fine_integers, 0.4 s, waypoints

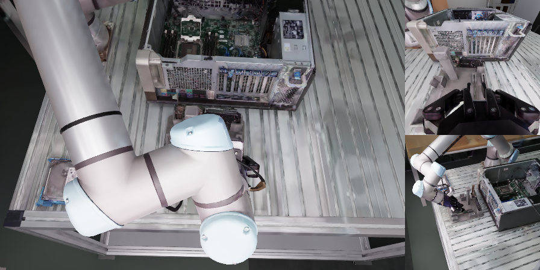R 409 433 71, -71 4 -71, 6 100 0, 33. Camera 682 388 700, -46 -1 -89, -3 100 0
40851,43281,7093,-643,-23565,-328,3311

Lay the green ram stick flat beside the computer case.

40909,43112,4650,-641,-23540,-292,2263
